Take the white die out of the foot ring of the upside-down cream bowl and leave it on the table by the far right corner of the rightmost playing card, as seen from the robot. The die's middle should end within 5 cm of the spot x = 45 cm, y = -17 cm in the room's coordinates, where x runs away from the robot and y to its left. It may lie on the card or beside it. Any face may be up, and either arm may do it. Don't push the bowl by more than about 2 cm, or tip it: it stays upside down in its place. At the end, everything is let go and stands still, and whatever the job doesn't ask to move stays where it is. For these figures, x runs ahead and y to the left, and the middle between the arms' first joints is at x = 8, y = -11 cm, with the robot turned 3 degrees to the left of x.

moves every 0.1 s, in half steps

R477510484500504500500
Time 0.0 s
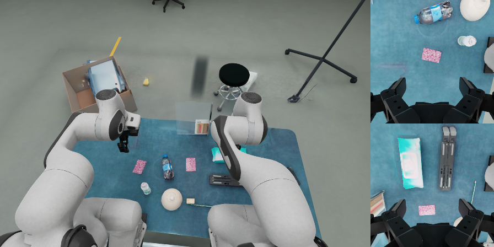C556 R555709356499600498497498400085e552624239 L433712361501600496497496400085e427624245

R454522469500508500500
R445526464500510500500
R432534451502512500492
R428538445502512500492
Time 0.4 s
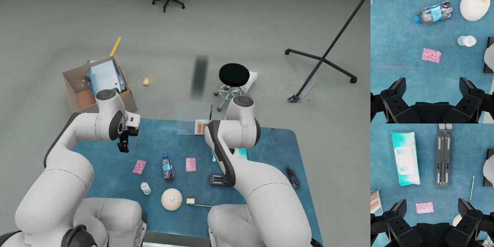C556 R548712353500600497494497400080e551625237 L433712361501600496497496400085e427624245

R421540440504512502494
R438534451504510502500
R440536450504512502500
R438538451504512502500
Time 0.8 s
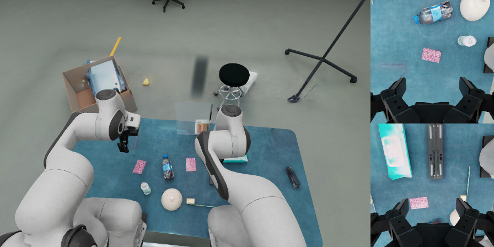C556 R538716346500600497490497401077e552628231 L433712361501600496497496400085e427624245

R428542447504514502500
R443536456504512500500
R440536454504512500492
R438536453504512502492
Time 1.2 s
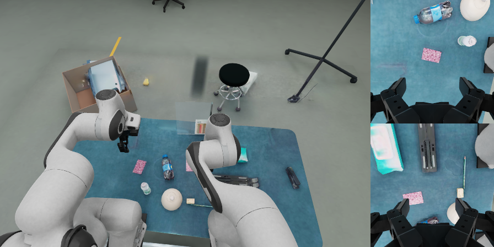C556 R529721340500600497486497401072e553631227 L433712361501600496497496400085e427624245

R430540447504514502494
R445536456504512502500
R444536454504512500500
R440538454504512502500
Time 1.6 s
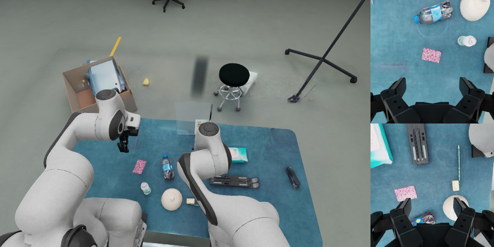C556 R519725333500600498481498402068e556633224 L433712361501600496497496400085e427624245

R432542449504512502500
R447536458504510502500
R447538456504512500492e507514483
R443538456502514500492e505512486
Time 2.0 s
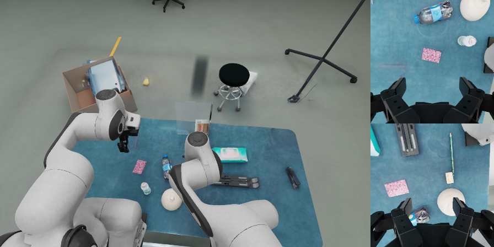C556 R510729327500600498478498403063e558635222 L433712361501600496497496400085e427624245

R434542451502514500494
R449534462502512500500
R447538460502512500500
R441544458500512502500
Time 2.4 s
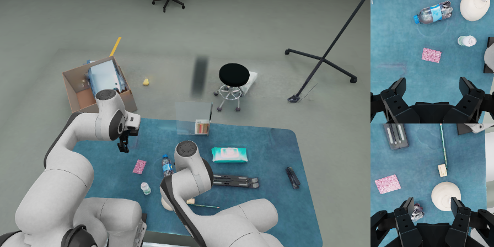C556 R501733321500600500473500404060e558635221 L433712361501600496497496400085e427624245

R432550451500512502500
R447546460498510500500
R449554460498512500492
R447562464498512500492e469472534
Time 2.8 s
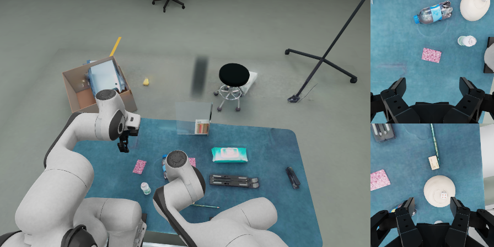C556 R493739315500600501469501405055e558634224 L433712361501600496497496400085e427624245

R445568462498512500494e461468539
R453562467496512500500
R466558476496512500500
R475554486496510502500
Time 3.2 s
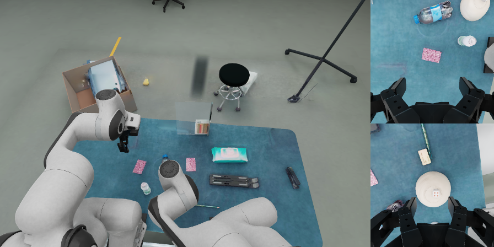C556 R487747311500600502466502406052e554631227 L433712361501600496497496400085e427624245

R481550491496510502500
R488546495496510500500
R492542497496508500500
R494538496496508500500
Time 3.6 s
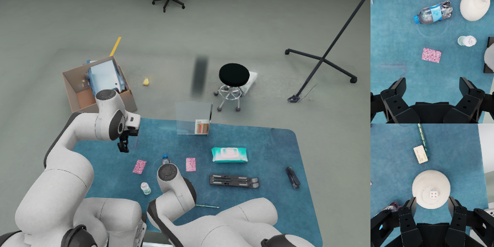C556 R486752310500600502464502407052e551628232 L433712361501600496497496400085e427624245

R494534496496508500500e466488523
R494532494496508500500e467492519
R494528496498506500500
R492524499
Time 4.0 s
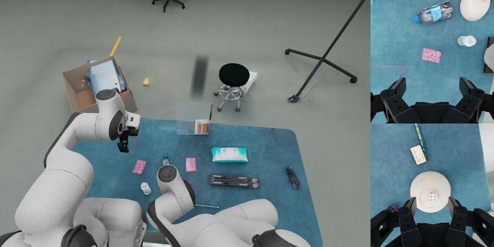C556 R486756310501600502462502408052e547627234 L433712361501600496497496400085e427624245

R492516499
R492512499496504502500
R492510499496504502500
R492508499496504502500
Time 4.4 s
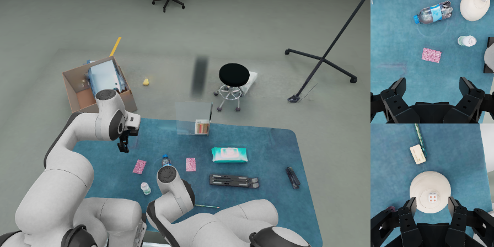C556 R485757310501600501462502408052e546626235 L433712361501600496497496400085e427624245

R494508498
R494508498
R496506498
R496504498
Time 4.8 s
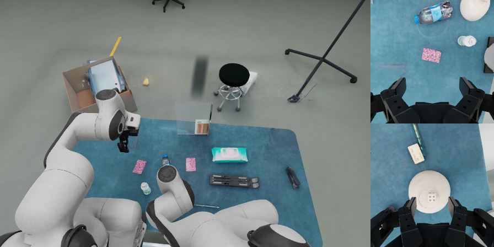C556 R485757309500600500460500408052e545626236 L433712361501600496497496400085e427624245

hold
hold
hold
hold
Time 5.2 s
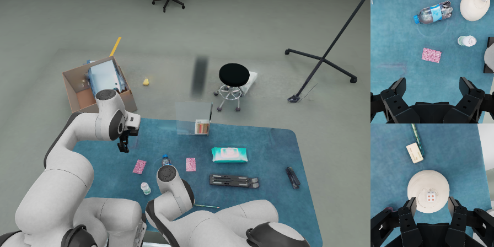C556 R484758309500600500460500408052e545626237 L433712361501600496497496400085e427624245

hold
R500514502
R500524502502498500500
R500532502
R502534500498496500500
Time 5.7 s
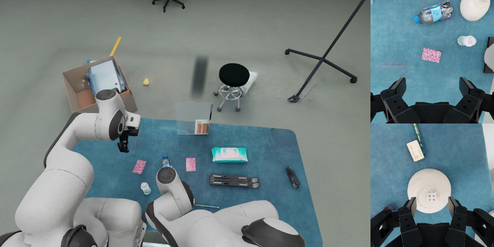C556 R484760310500600502461501408052e543625239 L433712361501600496497496400085e427624245

R504532500
R504530500
R504526500
R504524500498494500500e476494528
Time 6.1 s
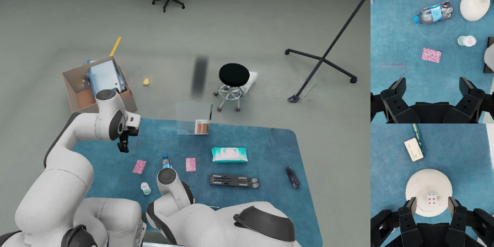C556 R484764310500600501461501408052e539623245 L433712361501600496497496400085e427624245

R502522500498492500500e478494526
R502518500498492500500
R500510500498494500500
R500506500
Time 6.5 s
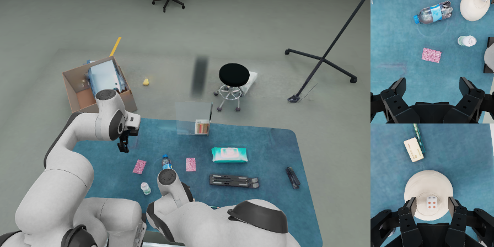C556 R484766310500600500462500407052e537622247 L433712361501600496497496400085e427624245

hold
hold
R500500502500496500460
R500500502500496500460
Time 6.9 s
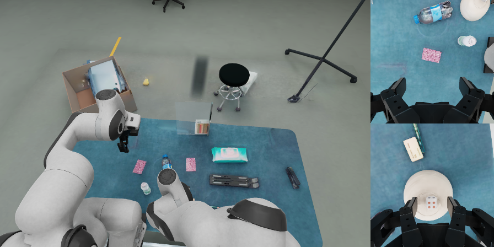C556 R484766310500600500463500407044e537622248 L433712361501600496497496400085e427624245

R500500502500496500460
R502500502500498500460
R502500500500498500470
R500500500500500500480
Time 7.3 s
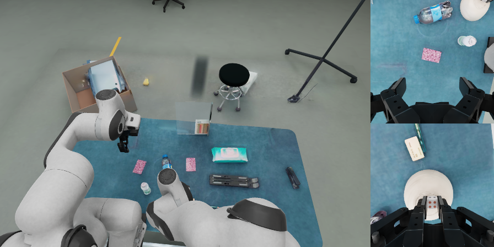C556 R484766310500600500464500407016e537622248 L433712361501600496497496400085e427624245

R502500500500500500484
R502500500500500500484
R502502500500500500484
R502500500
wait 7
R502476502
R504452504
R516438527
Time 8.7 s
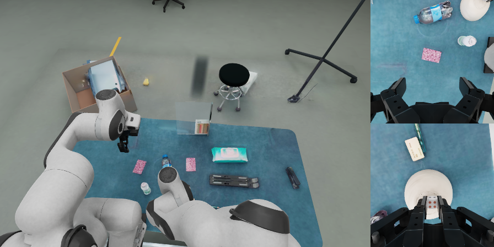C556 R484764310499600499464498407017e538622247 L433712361501600496497496400085e427624245

R526430550
R533436562
R539452571
R546470579502498494490
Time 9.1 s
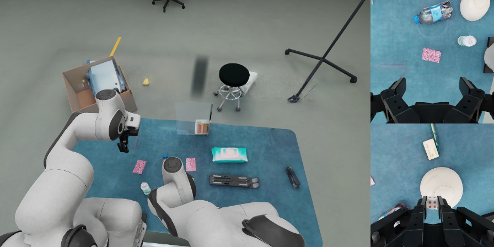C556 R487757319497600501464500407017e540624241 L433712361501600496497496400085e427624245

R550484582500498494490
R551494586498500494490e459490547
R545498587e459484567
R539502587
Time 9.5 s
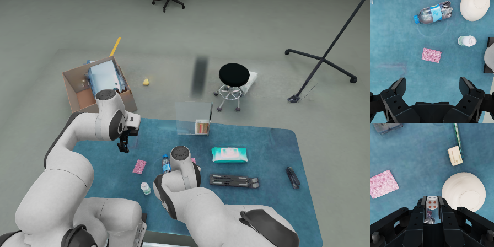C556 R496756332499600502463501407017e536623246 L433712361501600496497496400085e427624245

R533504590
R531506590
R531508590
R531508592
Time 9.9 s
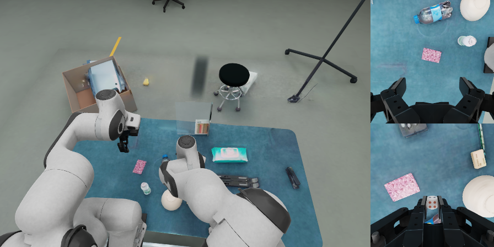C556 R503757345500600502463502407017e532621258 L433712361501600496497496400085e427624245

R529510592
R529510592
R525522590
R523534587
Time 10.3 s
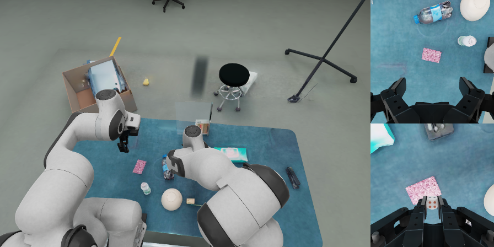C556 R511758358502600502464502407017e534619274 L433712361501600496497496400085e427624245

R518544581
R505560566496502504490
R494566549497504508490
R483568535497504510490e626536657
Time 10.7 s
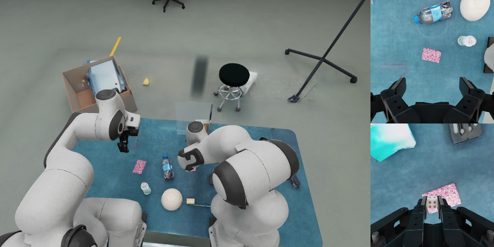C556 R516766367504600502467503406017e546619294 L433712361501600496497496400085e427624245

R480564526495506510490
R481550519495506508490
R483540515498506504490
R485530515
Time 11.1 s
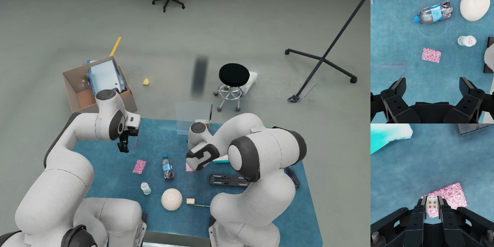C556 R515774368499600499466499406017e557624308 L433712361501600496497496400085e427624245

R489524513
R491520513
R493518515
R495518514
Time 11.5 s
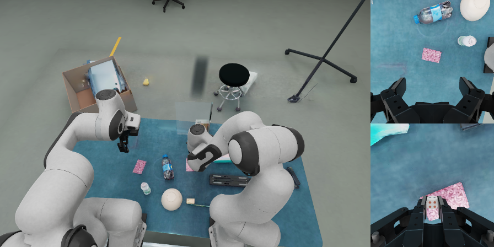C556 R514777368499600499465499406017e558626312 L433712361501600496497496400085e427624245

R497520514
R497516514
R495510514
R495506514
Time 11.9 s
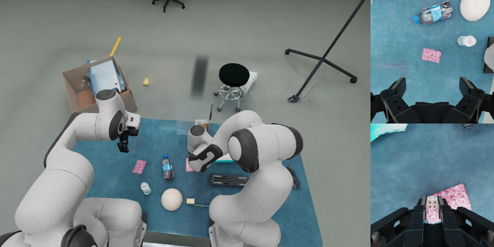C556 R514779368499600499465498406017e559627315 L433712361501600496497496400085e427624245

R495502514
R497500514
R497500512
R497500510
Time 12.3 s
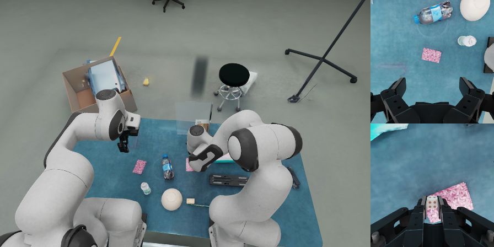C556 R514779369499600500465500406017e559628315 L433712361501600496497496400085e427624245

R499500508
hold
hold
hold
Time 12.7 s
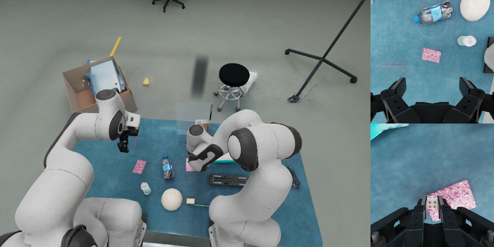C556 R513779370499600501464500407017e559628316 L433712361501600496497496400085e427624245

hold
hold
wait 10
R502500498498500500531
R502500498498500500531
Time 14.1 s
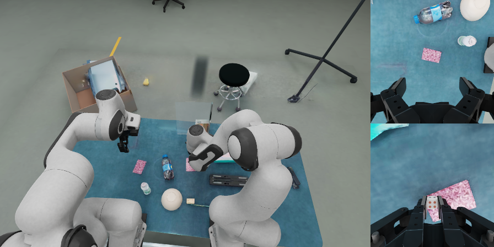C556 R513779370500600500464500407021e559628316 L433712361501600496497496400085e427624245

R502500498500500500531
R498498500500500502522
R498498500500500502513
hold
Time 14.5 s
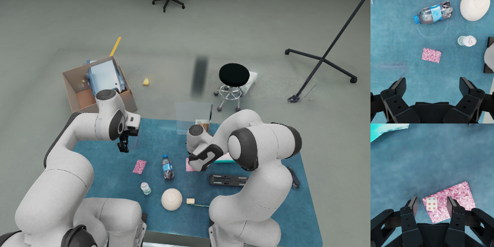C556 R514780370500600500464500407048e559628316 L433712361501600496497496400085e427624245

hold
hold
hold
hold
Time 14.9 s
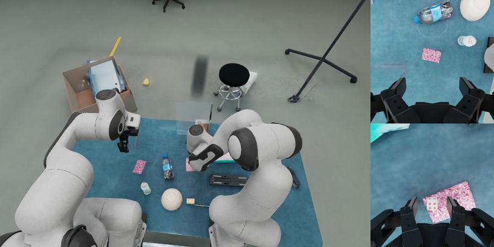C556 R514779370500600500464500407048e559628316 L433712361501600496497496400085e427624245

hold
hold
hold
R500476500
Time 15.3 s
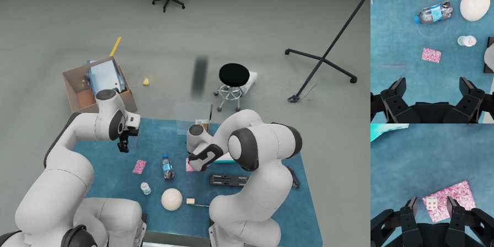C556 R513779370499600500463500407048e559627315 L433712361501600496497496400085e427624245

R500452500
R504426500
R514406497502498494500
R523408492503498488500
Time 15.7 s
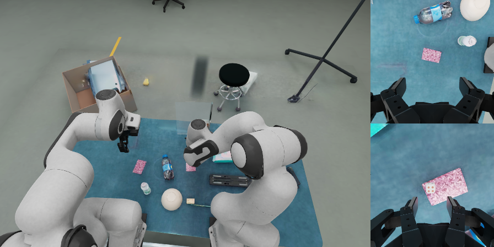C556 R509769371492600498463495407048e558624308 L433712361501600496497496400085e427624245

R531420490505496486500
R535450487505496482500
R537474487505496482500
R533490489503498484500
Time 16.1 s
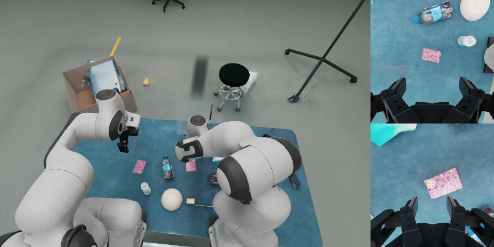C556 R511761371496600500464499407048e547619294 L433712361501600496497496400085e427624245

R525498492501500490500
R520500495499500492500
R514500495
R510498497
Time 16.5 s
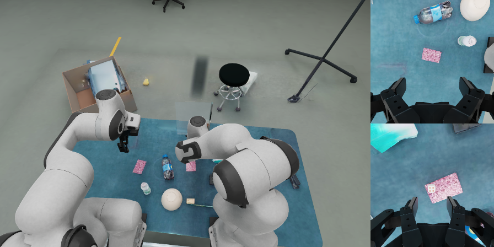C556 R513762370498600500464499407048e545619292 L433712361501600496497496400085e427624245

R506498498
R504498500
hold
hold
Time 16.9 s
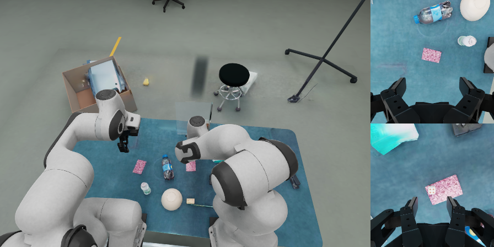C556 R514761370500600500464500407048e544619291 L433712361501600496497496400085e427624245

hold
hold
hold
hold
hold
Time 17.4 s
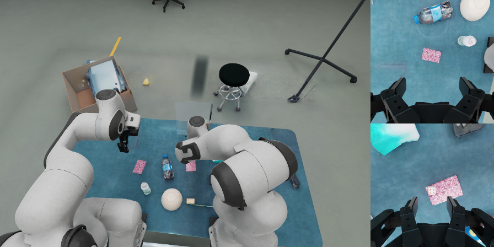C556 R514761370500600500465500406048e543619291 L433712361501600496497496400085e427624245

hold
hold
hold
hold
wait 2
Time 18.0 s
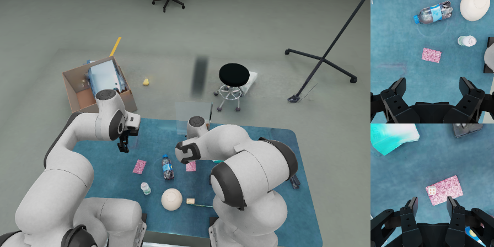C556 R514761370500600500465501407048e543619291 L433712361501600496497496400085e427624245

hold
hold
hold
hold
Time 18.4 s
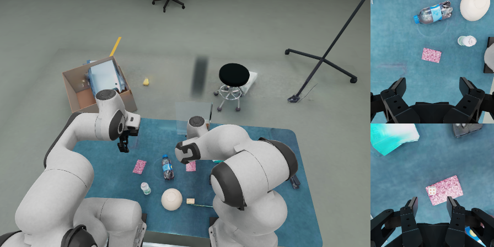C556 R514761370501600500464501407048e543619291 L433712361501600496497496400085e427624245

done
